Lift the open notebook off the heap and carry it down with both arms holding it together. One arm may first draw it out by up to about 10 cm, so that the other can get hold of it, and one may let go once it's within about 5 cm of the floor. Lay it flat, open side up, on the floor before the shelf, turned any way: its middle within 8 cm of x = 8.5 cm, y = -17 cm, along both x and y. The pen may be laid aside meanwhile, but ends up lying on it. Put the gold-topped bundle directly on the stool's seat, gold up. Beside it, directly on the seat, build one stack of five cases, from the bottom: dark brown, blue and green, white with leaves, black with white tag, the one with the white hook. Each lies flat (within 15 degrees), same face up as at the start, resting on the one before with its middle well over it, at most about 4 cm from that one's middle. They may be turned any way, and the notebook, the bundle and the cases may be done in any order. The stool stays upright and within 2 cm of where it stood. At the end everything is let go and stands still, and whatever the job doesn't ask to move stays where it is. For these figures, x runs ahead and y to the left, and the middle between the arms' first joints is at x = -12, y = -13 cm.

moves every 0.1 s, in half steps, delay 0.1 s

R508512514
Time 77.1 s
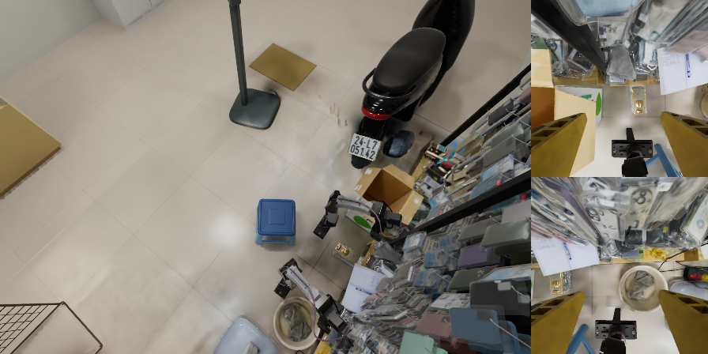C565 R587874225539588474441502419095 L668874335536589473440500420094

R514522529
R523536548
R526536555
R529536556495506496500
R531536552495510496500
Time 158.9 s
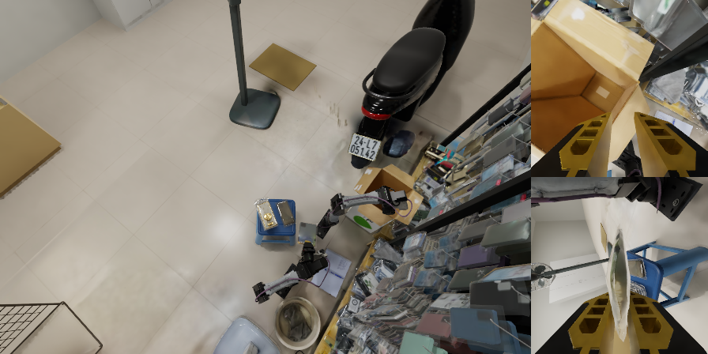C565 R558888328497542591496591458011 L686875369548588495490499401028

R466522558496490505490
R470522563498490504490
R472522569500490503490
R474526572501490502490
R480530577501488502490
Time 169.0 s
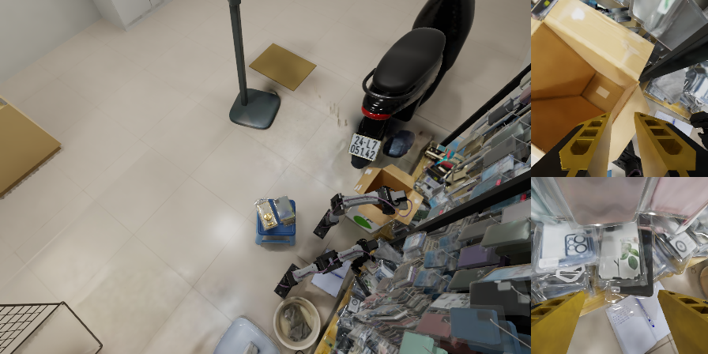C565 R655927286531573439417490446093 L686875369548588495490499401028

R506512475488508501500
R508514471490506503500
R512516469491506502500
R514516472490506500500
R512514479490504500500
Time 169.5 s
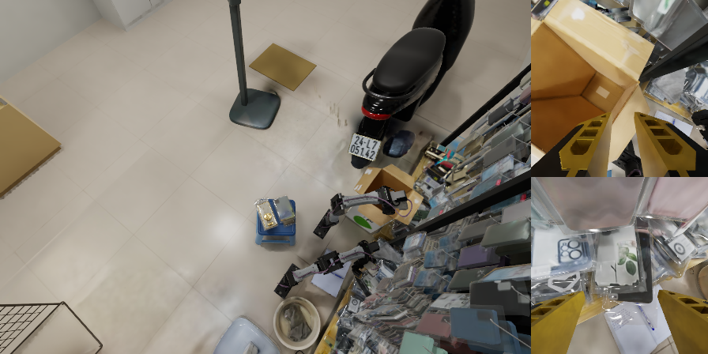C565 R656928283530572438415490448093 L686875369548588495490499401028

R509514486491504502500
R509512488491502502500
R506512488491502502500
R506512488491502502500
R506512488491504502500
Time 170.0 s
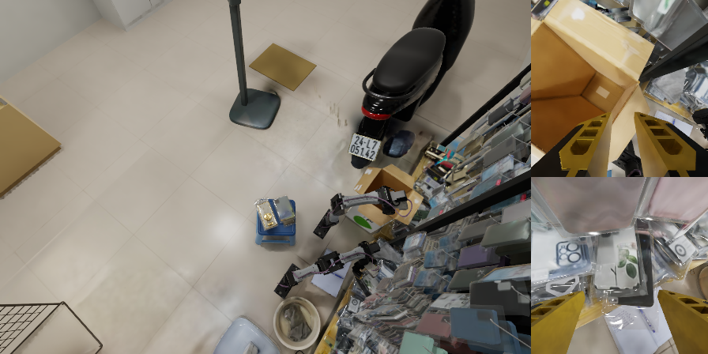C565 R656928282530572437415489448093 L686875369548588495490499401028

R504512489491504502500
R503506490493502500500
R499498496
R499494498
R499496498
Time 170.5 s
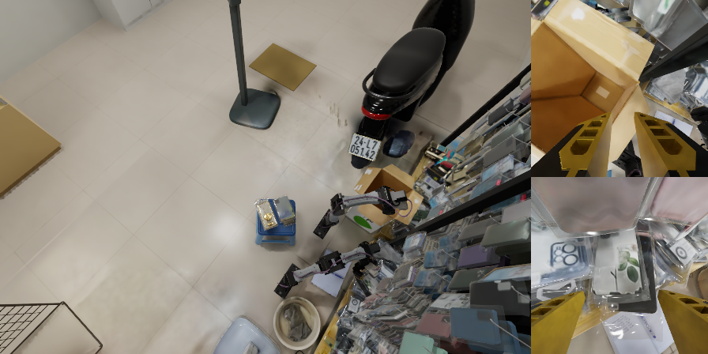C565 R657930281529569434415487449093 L686875369548588495490499401028

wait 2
R502506496503498500500
R504512492503496500500
R506520491
R504526489503494500500
R505526496503494500500
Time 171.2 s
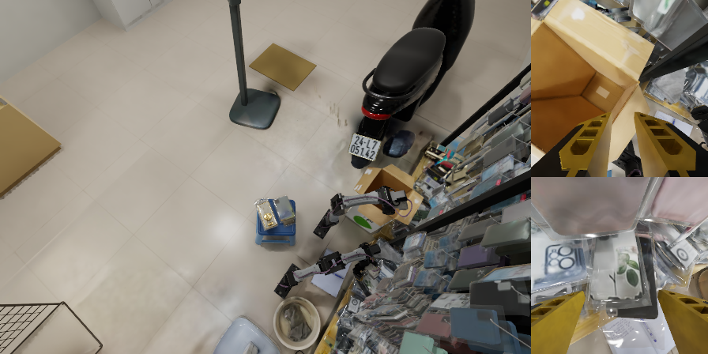C565 R658932279529569434415486449093 L686875369548588495490499401028

R503526500503494500500
R505520504504494499500
R500522503
R500518503
R500514503
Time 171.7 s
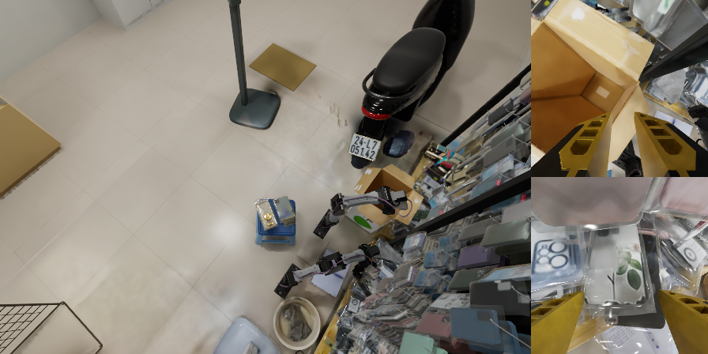C565 R658935278530569434416487448093 L686875369548588495490499401028

R498512504
R498512504
R498512504
R498512504
R498508504504498502491
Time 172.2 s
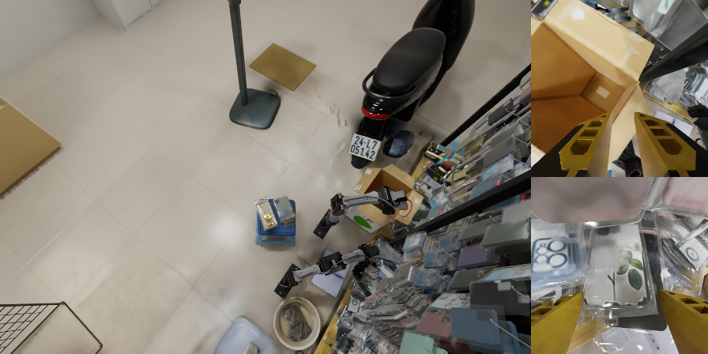C565 R658936278531569434416487447093 L686875369548588495490499401028

R499504506503498500491
R501500504503500500482
R498500504501500502482
R500498503501500502482
R500498503501500502491
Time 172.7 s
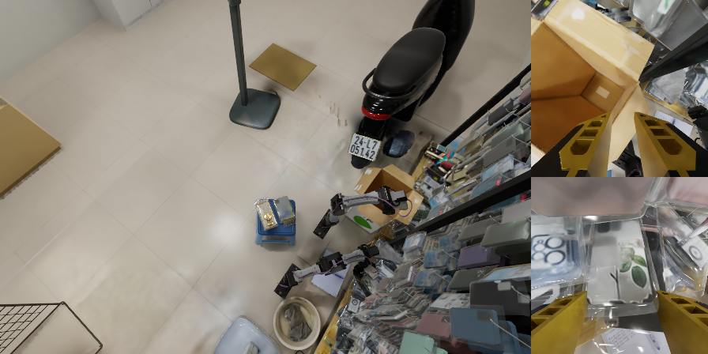C565 R658936278531569435416487447080 L686875369548588495490499401028

R496488501501500502491
R492480499502500499491
R476472508
R462464519
R446460535
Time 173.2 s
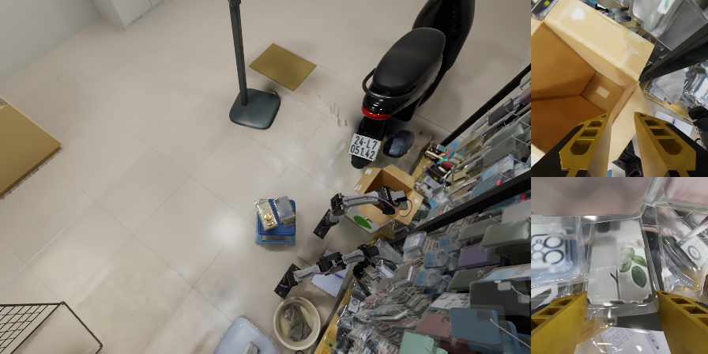C565 R656936278530570435417486447080 L686875369548588495490499401028

R440460547
R441458554
R446458545
R453460530499504496490
R449450526499506496490
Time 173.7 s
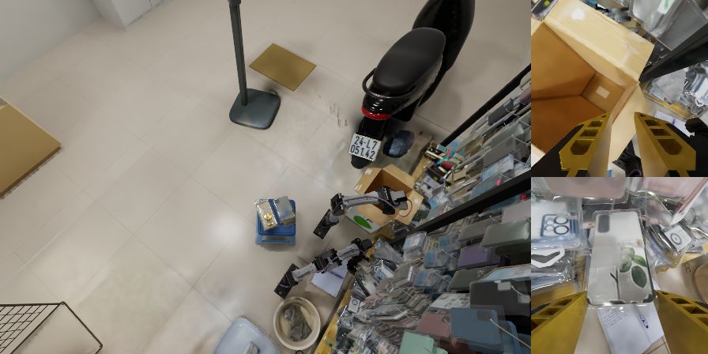C565 R647932288531571436418486445080 L686875369548588495490499401028

R443438528499506496490
R454444522
R468456511
R484470499
R489478496
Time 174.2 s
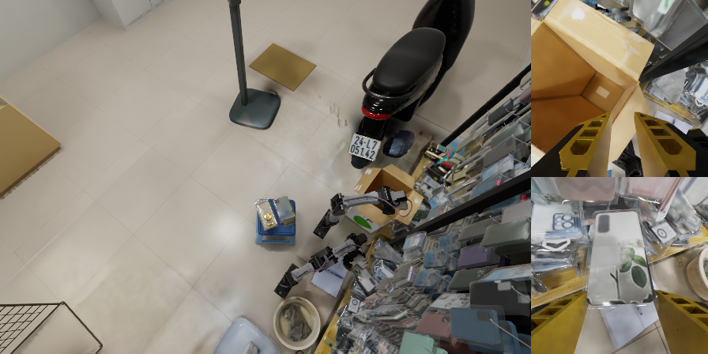C565 R641926292531571436417486445080 L686875369548588495490499401028

R492480496
R495480496
R496480498
R499482498
R500488497
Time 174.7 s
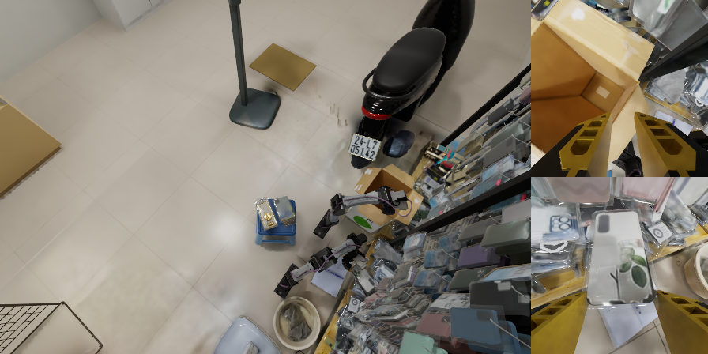C565 R640925292530571436416487447080 L686875369548588495490499401028

R503492498
R503496498
R504496499
R504496499
R504496499
R504498499
R503498500
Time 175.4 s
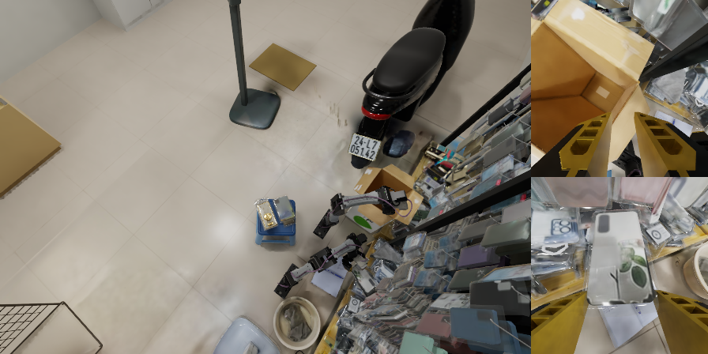C565 R640924291530570435416487447080 L686875369548588495490499401028

hold
hold
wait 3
R486494505500488500490
R470488510500476500490
R448478514500462500490
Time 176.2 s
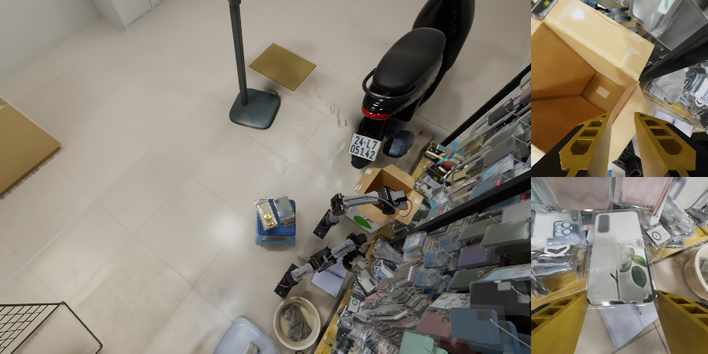C565 R638923291532570436418488445080 L686875369548588495490499401028

R439470526502450499490
R441470532502444499490
R442476533502442499490
R444482535503442500490
R442488536501440502490
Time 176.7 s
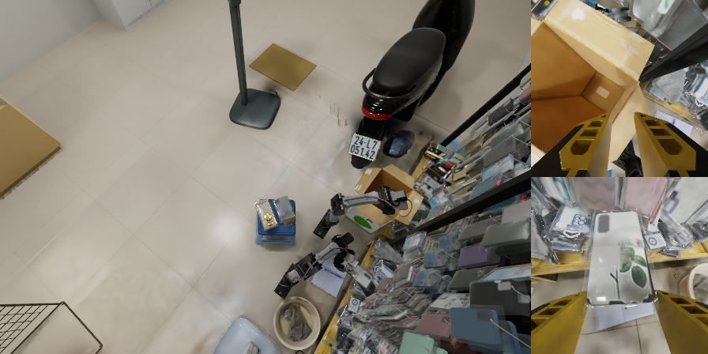C565 R624914294552568449438489422080 L686875369548588495490499401028

R440488540502440503490
R440490543504438505490
R438492544505438506490
R436494545505438506490
R434498549503436508490
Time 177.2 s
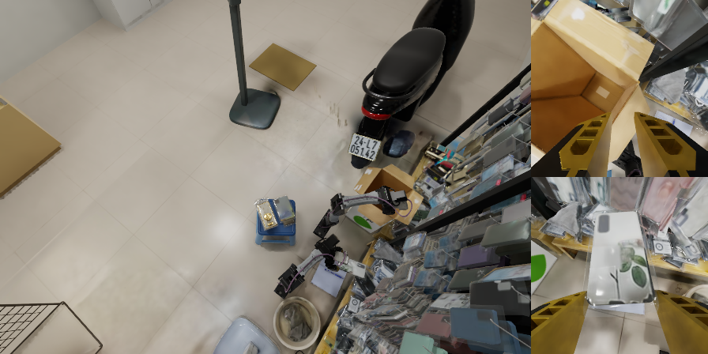C565 R610907298568567470468491406080 L686875369548588495490499401028

R434500552502436506490
R432504553500436507490
R430508553502436509490
R428512554500436510490
R424516555498436511490
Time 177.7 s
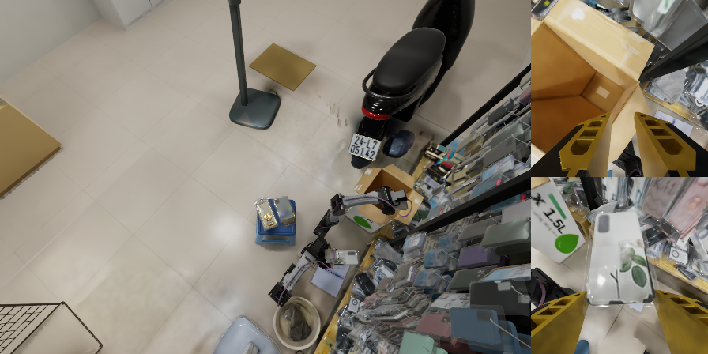C565 R597901305576565498504493400080 L686875369548588495490499401028

R423518558497436510490
R422520559497436510490
R422522559497438510490
R422522559497438510490
R421524562497438510490
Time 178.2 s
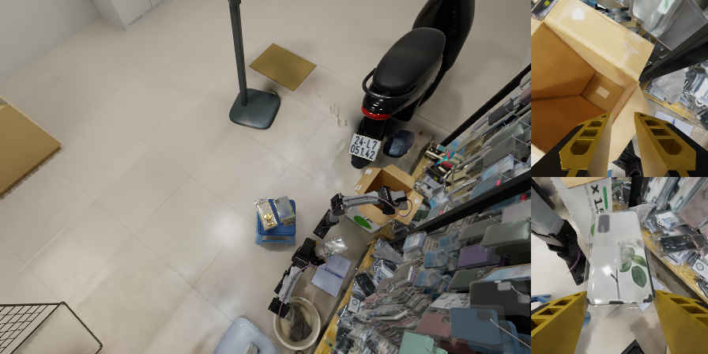C565 R582899314572565526539494408080 L686875369548588495490499401028

R421522562497438510490
R422524566497438510490
R423522568499438508490
R426522571499438508490
R428520577502436509490
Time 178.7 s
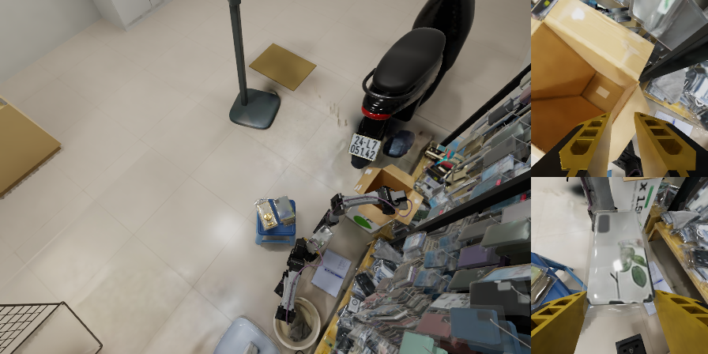C565 R569900322557567547568493427080 L686875369548588495490499401028

R431516584504434509490
R431514592506434508490
R432516599506432508490
R430516603506430508490
R432514606509428508490
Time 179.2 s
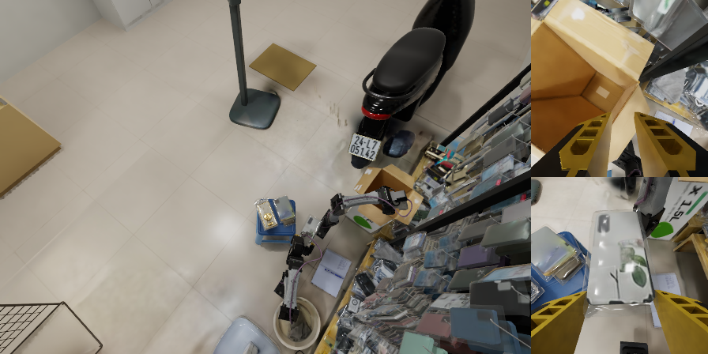C565 R559902334538569561588493453080 L686875369548588495490499401028

R430510607510428507490
R432506609512426509490
R433502608513426508490
R433494608516426508490
R434480609522428509490
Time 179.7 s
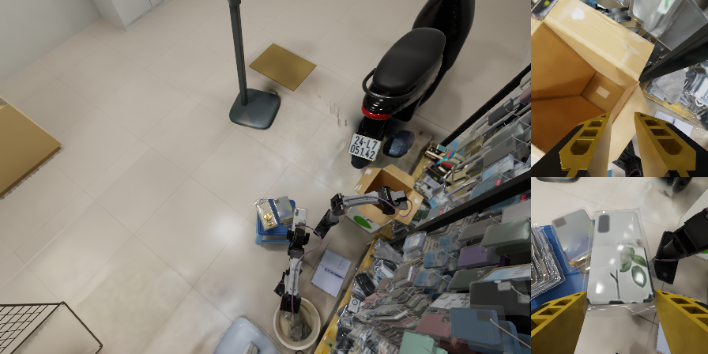C565 R551909348511575565599496488080 L686875369548588495490499401028

R433470610524428509490
R434470609524428509490
R437488600523430510490
R442504589522434509490
R452524563520450510490
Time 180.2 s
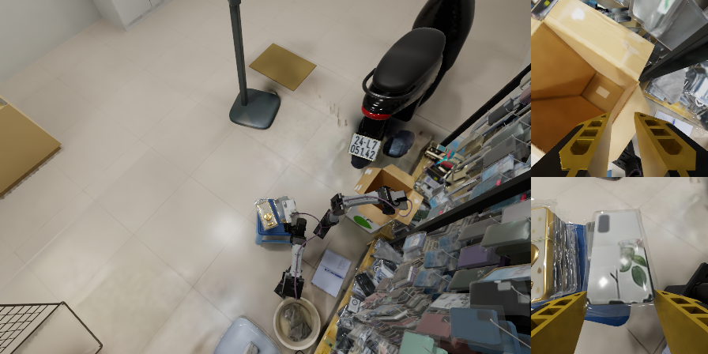C565 R543911364486574566598500522080 L686875369548588495490499401028

R461534544519464508490
R470530530520474507490
R474538519516480508490
R476536518514482509490
R478532517513484510490
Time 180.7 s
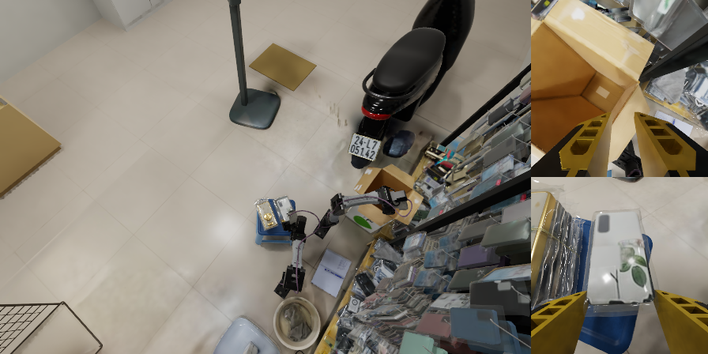C565 R541918367479572567595499531080 L686875369548588495490499401028

R478520517512486509490
R478510514512486509490
R480506513512486509490
R477506510510486510490
R478510507507486510490
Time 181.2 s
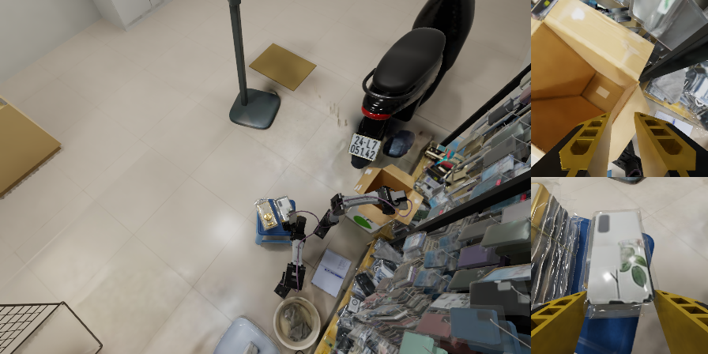C565 R541920368479570568595498531080 L686875369548588495490499401028

R478510507507486510490
R479508506504488509516
R484500505506490508516
R488494504505492506511
R493496500
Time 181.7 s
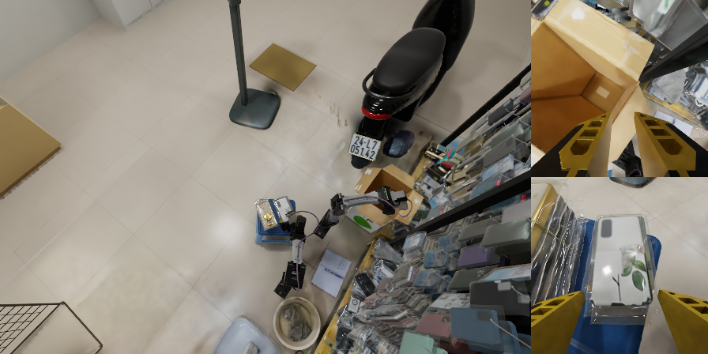C565 R538921369473567569593500536094 L686875369548588495490499401028

R500484490
R505470484
R509446476
R510420470
R513400468
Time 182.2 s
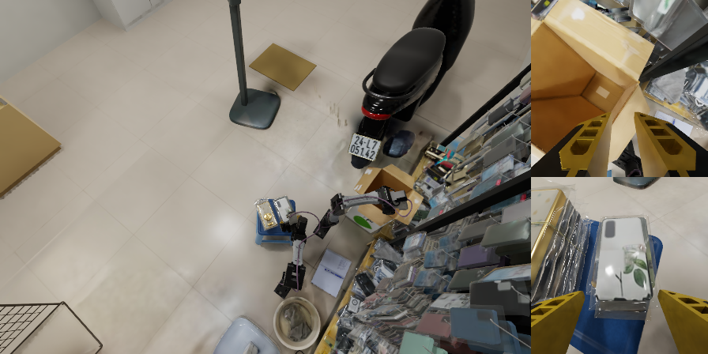C565 R539917367471567569593502537094 L686875369548588495490499401028

R511402462
R506438465
R498472471493500500500
R494494479490500500500
R496496485493500500500
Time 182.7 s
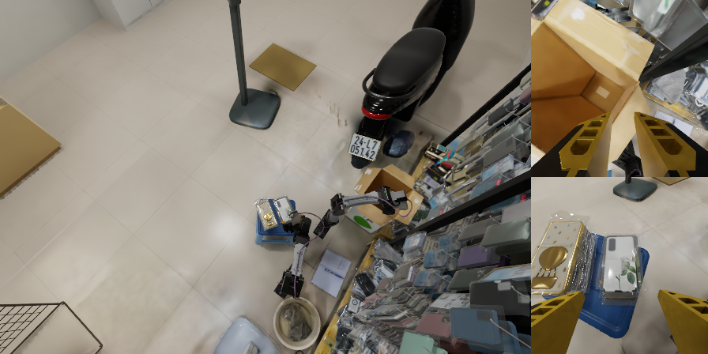C565 R541905363471566570593501537094 L686875369548588495490499401028

R497492490
R500488493
R499486496
R502484499
R500488500
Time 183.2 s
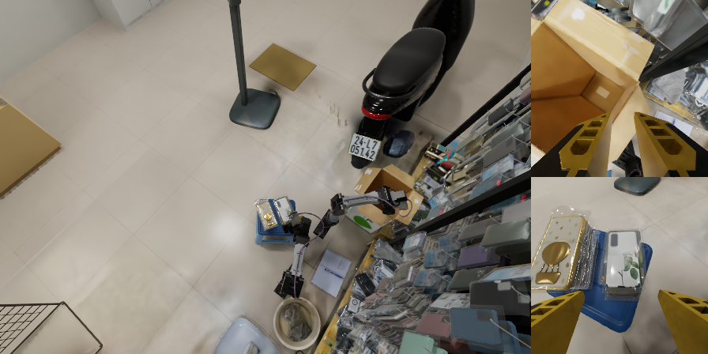C565 R540905362471567568593502537094 L686875369548588495490499401028

R501496502
hold
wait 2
R512502486499514498500
R520500470499524498500
R532500449497538500500
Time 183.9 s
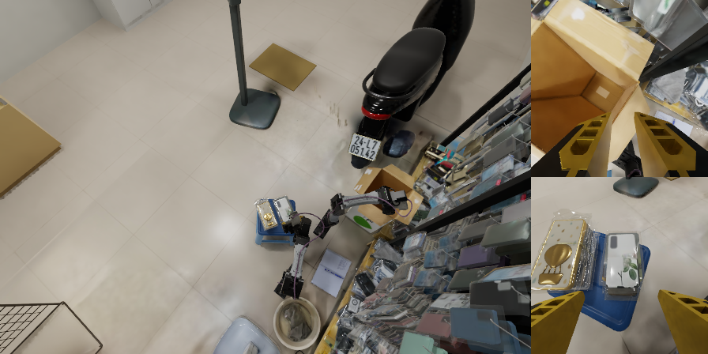C565 R541902361474566571594500535094 L686875369548588495490499401028

R537512432494550502500
R546522425488558504500
R550528423486562505500
R552528423485564506500
R554530422485564506500
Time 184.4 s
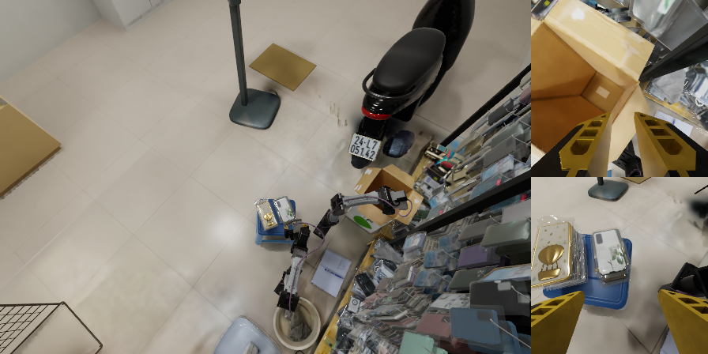C565 R548899349497565576600498506094 L686875369548588495490499401028

R556532421485564506500
R557534422485566506500
R560536423485566506500
R561536424486566505500
R566534425486566505500
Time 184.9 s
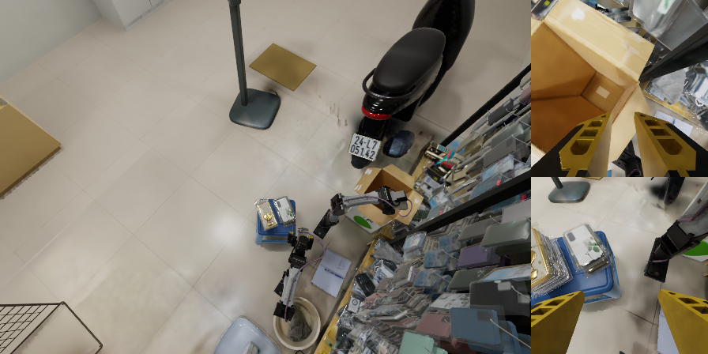C565 R557898336522566572596499471094 L686875369548588495490499401028

R566532428488566507500
R570534433488564507500
R569530436489564506500
R572526439492562503500
R573524440492562503500
